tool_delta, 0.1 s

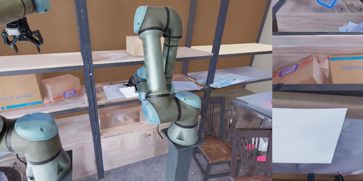R -52 452 1133, -34 57 75, -91 0 -41, 24. L -519 137 784, -16 90 42, -94 -1 -34, 87. Camera 545, 0 40 92, 100 -1 0

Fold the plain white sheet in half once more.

R501506517500496500501
